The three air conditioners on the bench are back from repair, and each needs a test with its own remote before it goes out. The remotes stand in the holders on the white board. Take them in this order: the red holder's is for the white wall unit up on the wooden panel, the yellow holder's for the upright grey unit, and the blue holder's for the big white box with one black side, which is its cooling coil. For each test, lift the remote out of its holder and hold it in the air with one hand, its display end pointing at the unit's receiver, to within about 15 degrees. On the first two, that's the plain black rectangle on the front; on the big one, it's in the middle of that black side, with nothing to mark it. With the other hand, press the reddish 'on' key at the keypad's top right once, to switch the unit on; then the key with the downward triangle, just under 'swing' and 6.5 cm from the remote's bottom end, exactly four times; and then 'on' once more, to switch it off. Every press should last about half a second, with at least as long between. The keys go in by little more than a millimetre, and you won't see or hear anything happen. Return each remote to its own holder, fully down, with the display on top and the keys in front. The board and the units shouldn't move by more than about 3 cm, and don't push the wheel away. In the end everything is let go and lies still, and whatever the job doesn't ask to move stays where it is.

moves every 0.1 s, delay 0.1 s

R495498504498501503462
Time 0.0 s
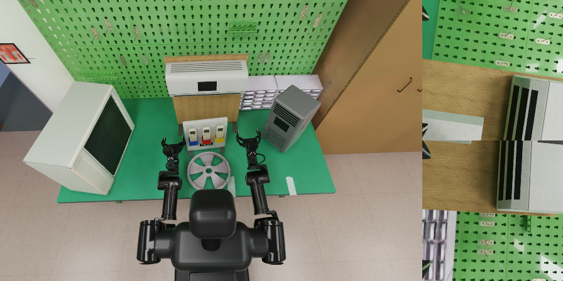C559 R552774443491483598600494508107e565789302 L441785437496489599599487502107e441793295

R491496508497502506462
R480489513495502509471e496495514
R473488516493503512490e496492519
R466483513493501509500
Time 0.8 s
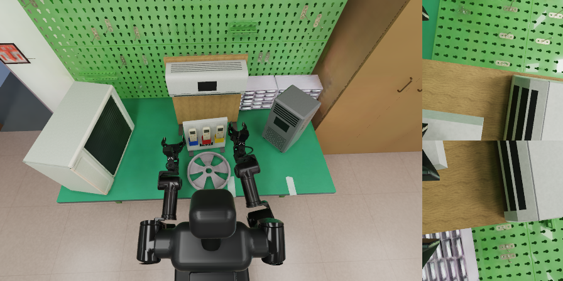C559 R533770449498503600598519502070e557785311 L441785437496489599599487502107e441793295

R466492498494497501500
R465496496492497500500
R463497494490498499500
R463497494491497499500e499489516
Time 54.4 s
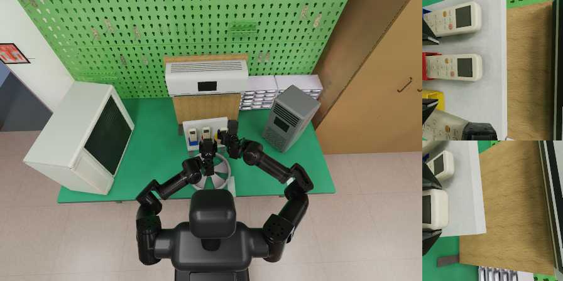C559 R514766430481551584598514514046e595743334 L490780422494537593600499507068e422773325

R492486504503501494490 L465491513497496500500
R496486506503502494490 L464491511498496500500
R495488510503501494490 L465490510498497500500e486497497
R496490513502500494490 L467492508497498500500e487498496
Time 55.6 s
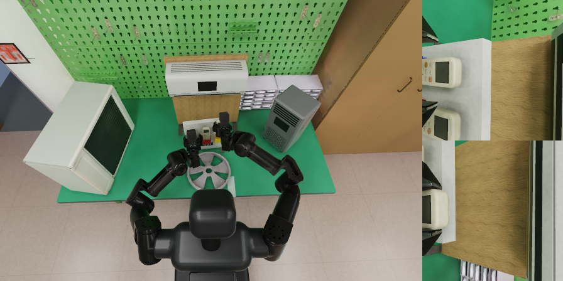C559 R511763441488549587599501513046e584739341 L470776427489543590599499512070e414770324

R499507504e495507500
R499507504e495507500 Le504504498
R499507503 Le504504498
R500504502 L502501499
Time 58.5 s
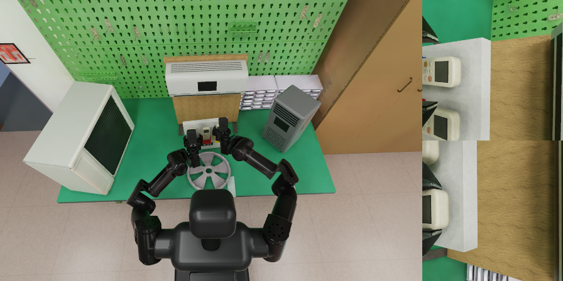C559 R510777444488549587599501513046e582746340 L471776427489543590599499512070e415771324

R500507499
R500506499
R500505500
R501504500
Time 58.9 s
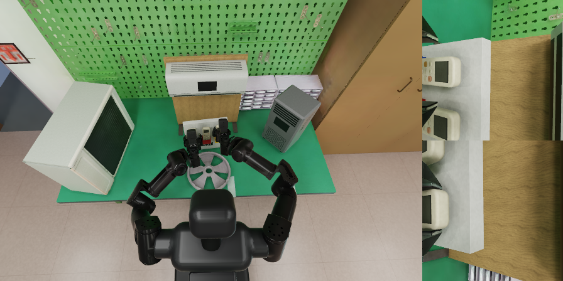C559 R510780444488549587599501513046e582747339 L471776427489543590599499512070e415771324

R500503500
R500503500
R500503500
R500502499
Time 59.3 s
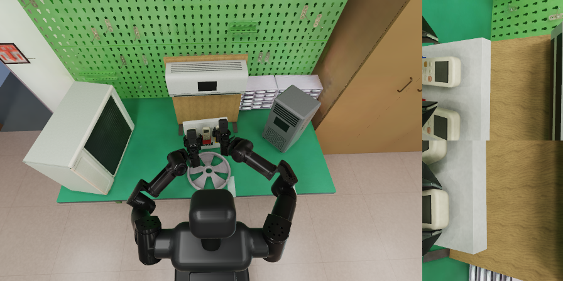C559 R510781444488549587599501513046e582748339 L471776427489543590599499512070e415771324

R500502499
R500502500
R501503500
R500503500
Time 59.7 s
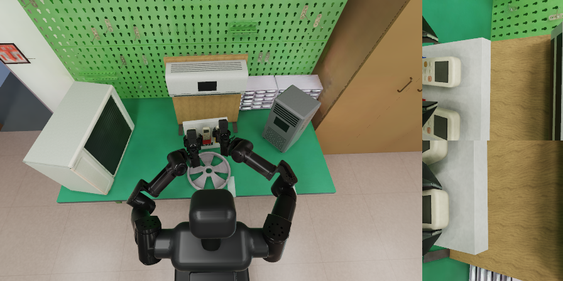C559 R510781444488548587599501513046e582748339 L471776427489543590599499512070e415771324

R500503499
R500502499
R501502499
R501503499
R500502499
R500502499
R501502499
R500502499
R500502499
R500502499
R500502499
hold
hold
R500500500
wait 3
R500500500500500500524
R500500500500500500524
R500500500500500500521
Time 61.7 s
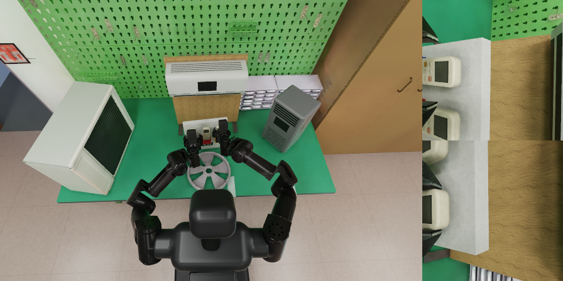C559 R510782443488549586599501513063e582748339 L471776427489543590599499512070e415771324

R500495502501500500506
R500495502
R500495502
R500497501
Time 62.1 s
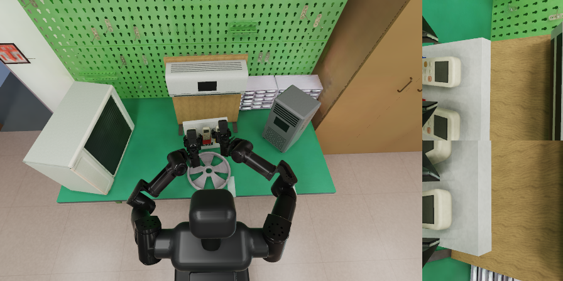C559 R510782443488549586599501513069e582748339 L471776427489543590599499512070e415771324

R501493492
R502489483
R503487476
R504488476
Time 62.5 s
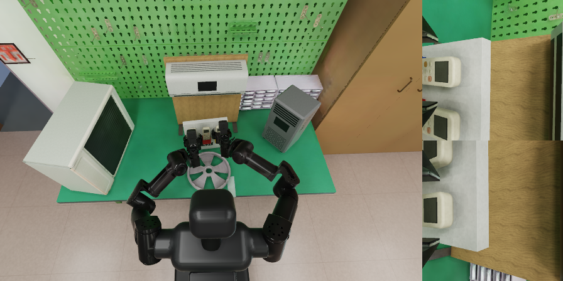C559 R511777438488548587599501513069e585747338 L471776427489543590599499512070e415771324

R503490479
R503493483
R502494486
R502495488
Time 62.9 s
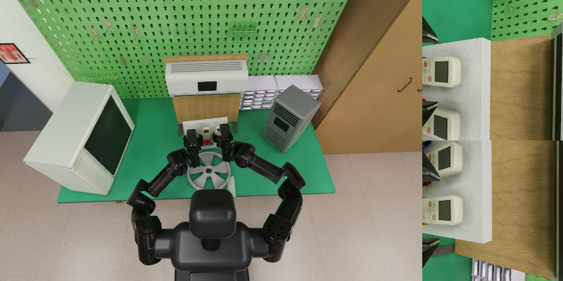C559 R512774431488548587599501513069e589747336 L471776427489543590599499512070e415771324

R502496490
R502497492
R502498493
R501498493
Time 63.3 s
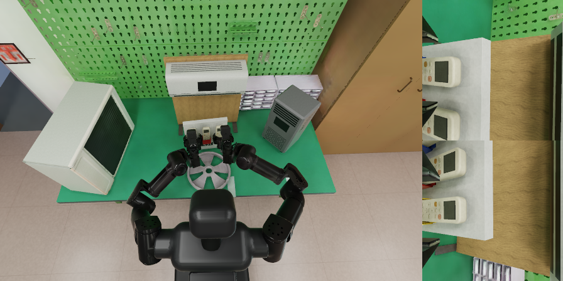C559 R512772428488548587599501513069e592747334 L471776427489543590599499512070e415771324

R501498493
R501498494
R501499496
R501500498
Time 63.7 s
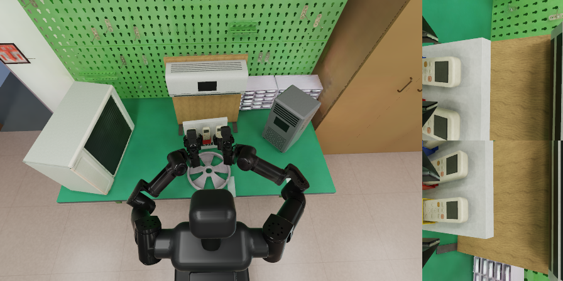C559 R513771425488548587599501513069e593747334 L471776427489543590599499512070e415771324

hold
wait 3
L499503508501499500500
L499506516501499501500
L500505512
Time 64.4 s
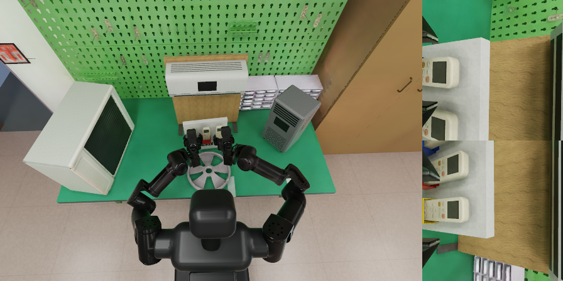C559 R513771425488549587599501513069e593747334 L470778430488542590599499513070e415771324

L500502510501500500494
L499502511501501500494
L499504511
L499502510
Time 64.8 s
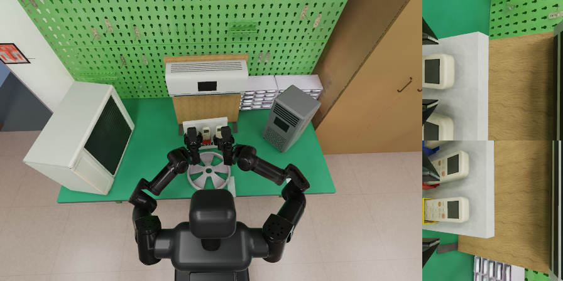C559 R513771425488549587599501513069e593747334 L470779434489542590599500512065e417770325

L500501506
L500500505
L500501507
L500502508
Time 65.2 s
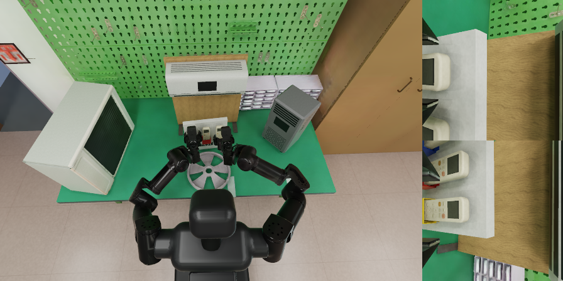C559 R513771425488549587599501513069e593747334 L470780436489542590599500512065e417770326

L499501505
L500500503500500500492
L500499503500500500492
L500499503501500500460
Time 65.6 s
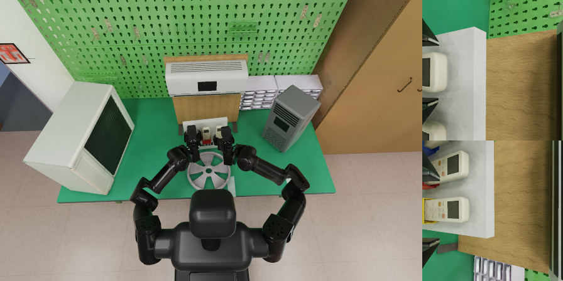C559 R513771425488549587599501513069e593747334 L469781438489542590599500513059e418769327

L500499502501500500460
L501500500500500500460
L501500500500500499460
L500500500500500499460
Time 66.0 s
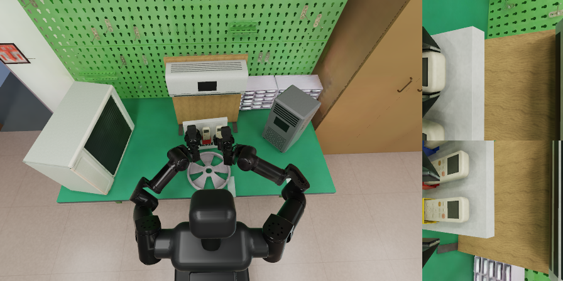C559 R513771425488549587599501513069e593747334 L469781438488541590599500513046e418769327

L500500500500500500460
hold
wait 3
R500500500500500500460 L500489500
R500500500500500500460 L501479500
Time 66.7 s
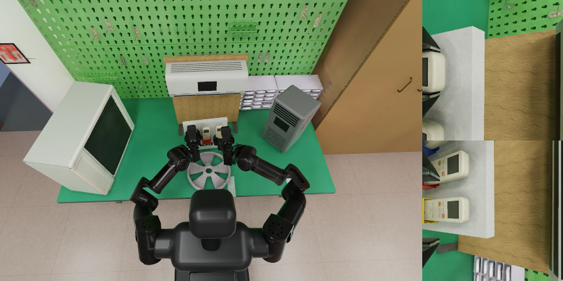C559 R513771425488549587599501513058e593747334 L469780438489542590599500513046e418768328

R500500500500500500460 L500466501
R500500500500500500461 L499460501
R500500500500500500472 L499471502
R500500500500500500489 L500473495
